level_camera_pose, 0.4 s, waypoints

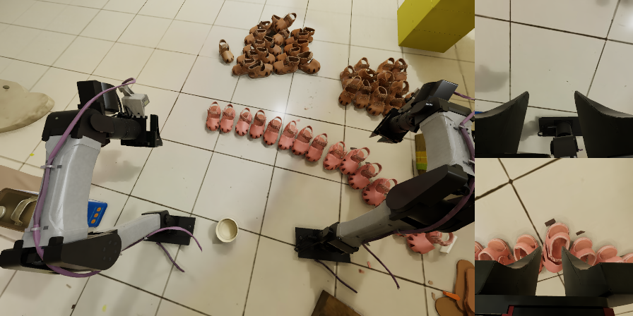R 530 590 300, 27 90 34, 78 0 -62, 30. L -325 500 251, 4 89 45, 100 0 -10, 68. Camera 728, -4 94 34, 100 4 0
R633647325527590534578500438030 L419625313504589545600500490068

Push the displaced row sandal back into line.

R635653327523593530579500439030 L419625313504589545600500490069
